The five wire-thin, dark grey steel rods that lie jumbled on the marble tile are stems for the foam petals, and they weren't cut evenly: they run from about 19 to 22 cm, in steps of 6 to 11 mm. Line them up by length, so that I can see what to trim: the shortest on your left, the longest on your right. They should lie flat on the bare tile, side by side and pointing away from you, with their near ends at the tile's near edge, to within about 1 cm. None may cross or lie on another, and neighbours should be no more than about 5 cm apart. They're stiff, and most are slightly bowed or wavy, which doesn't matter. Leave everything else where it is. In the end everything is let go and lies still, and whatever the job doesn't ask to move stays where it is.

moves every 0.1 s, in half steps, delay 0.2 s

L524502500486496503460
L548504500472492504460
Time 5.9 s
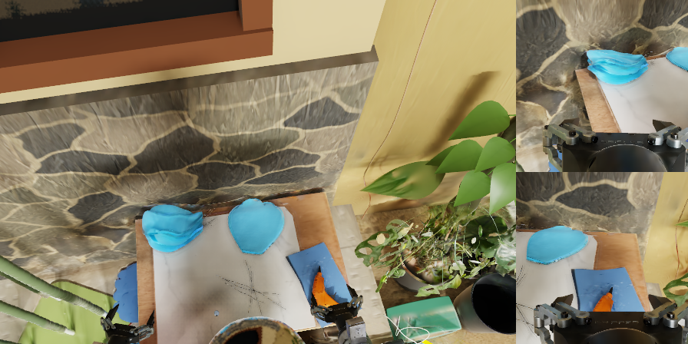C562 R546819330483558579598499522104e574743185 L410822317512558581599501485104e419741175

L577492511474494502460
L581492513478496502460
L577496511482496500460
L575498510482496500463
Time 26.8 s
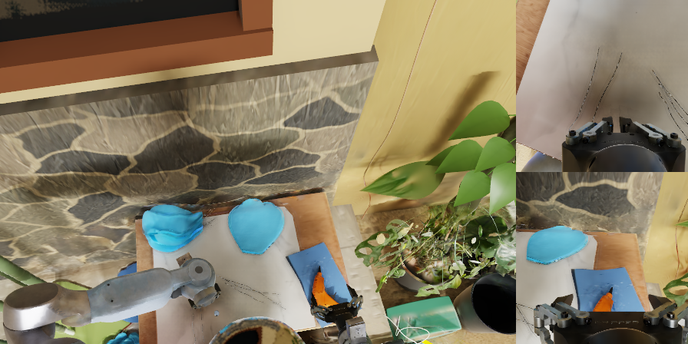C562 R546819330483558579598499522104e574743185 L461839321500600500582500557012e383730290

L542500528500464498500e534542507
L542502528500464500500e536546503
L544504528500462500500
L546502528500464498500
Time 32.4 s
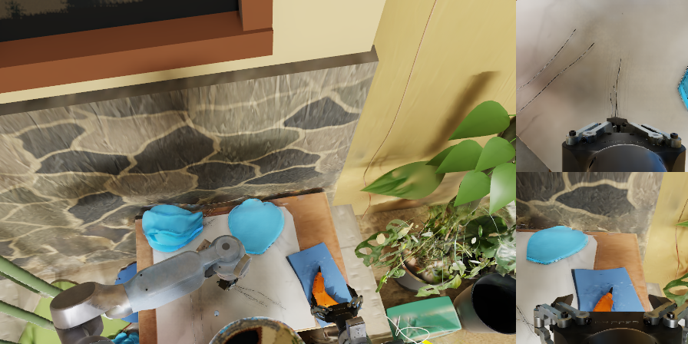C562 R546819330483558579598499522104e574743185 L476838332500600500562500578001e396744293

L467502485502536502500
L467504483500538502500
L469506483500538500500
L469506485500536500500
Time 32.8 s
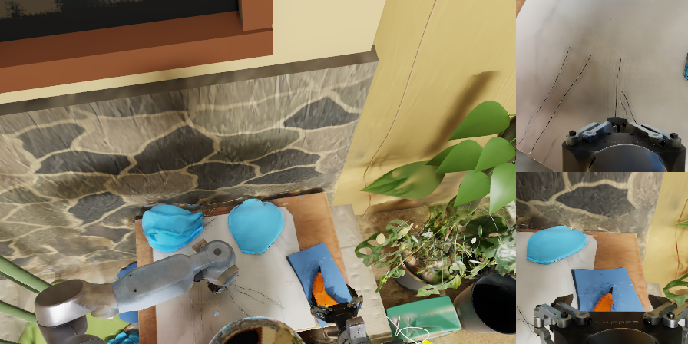C562 R546819330483558579598499522104e574743185 L470838329500600500581500559001e391738293

L467508483500536500500
L469510483500536500500e478468500
L467514483500536502500e482470500
L471514488500534502500
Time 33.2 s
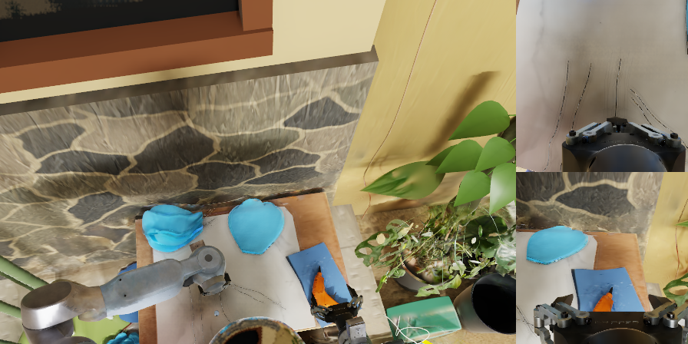C562 R546819330483558579598499522104e574743185 L464840326501600500594499535001e386734291

L481510488500520502500
L487512493500508500500
L493516493
L490518495
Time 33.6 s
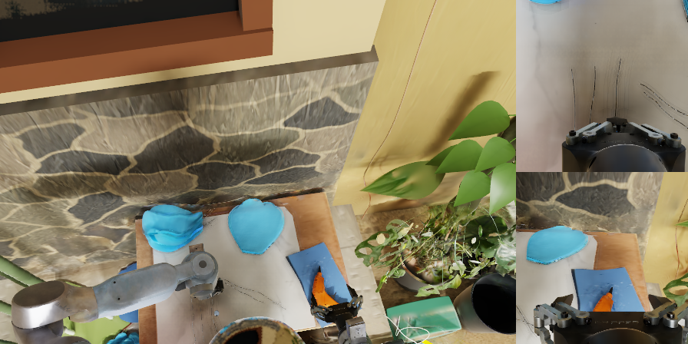C562 R546819330483558579598499522104e574743185 L461842325500600501598500519001e383731291

L493518493
L493516493
L493516493
L492514495
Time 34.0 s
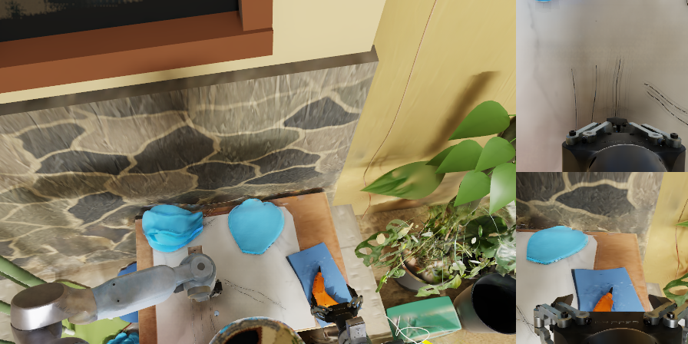C562 R546819330483558579598499522104e574743185 L459844324501600501598499519001e383731290

L494510496
L496506496
L496504498
L496502498
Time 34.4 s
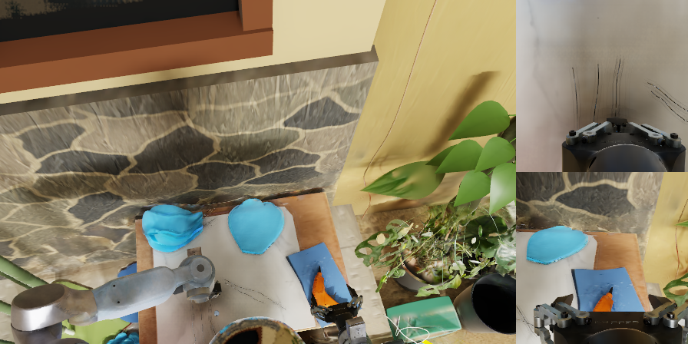C562 R546819330483558579598499522104e574743185 L459846324500600500598500519001e383732289

L496502498
hold
hold
hold
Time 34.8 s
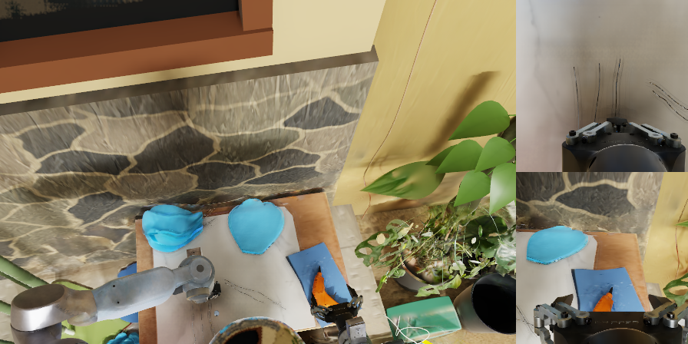C562 R546819330483558579598499522104e574743185 L458846323500600500598500519001e383731289

L500498500500500500514
L500496500500500500514
L506480501500500500512
L514464501
L532466505500484500500
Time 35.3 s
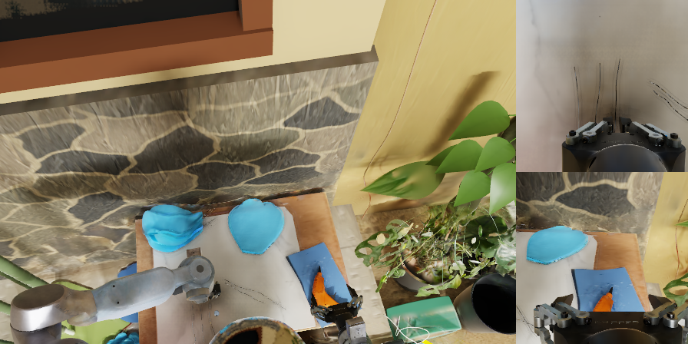C562 R546819330483558579598499522104e574743185 L458845323500600500598500519014e383732290

L544478508502468500500
L566486506502466498500
L576488500500466498500
L552492502498480498500
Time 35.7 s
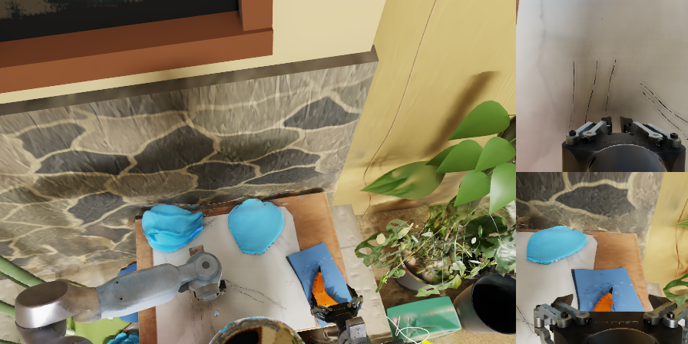C562 R546819330483558579598499522104e574743185 L465840324499600501593501537014e386733292

L550494502498480498500
L560496505500468500500e546518530
L584496503500466498500e559524535
L576498506500466500500
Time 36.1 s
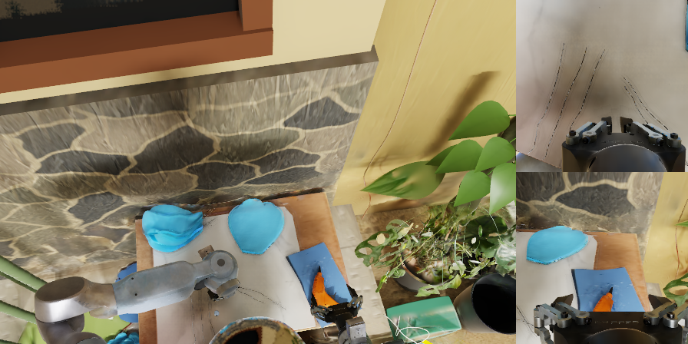C562 R546819330483558579598499522104e574743185 L477839324499600500584501555014e394739296

L570502504500468500500
L562502501500474498500
L550504502500478498500
L528502502500488500500
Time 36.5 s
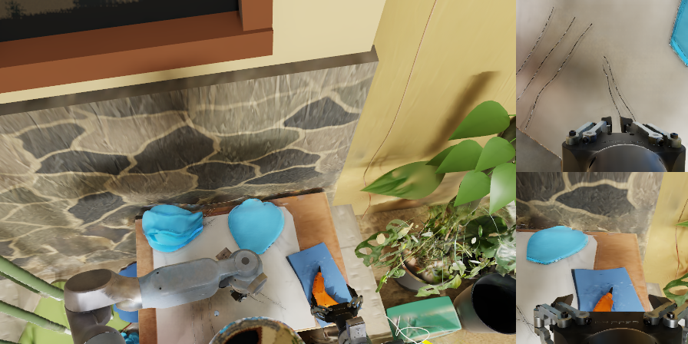C562 R546819330483558579598499522104e574743185 L490840325499600500569500572014e405744301

L524502502498490500500
L526502504500488500500
L528502502500488498500
L522502500500492498500
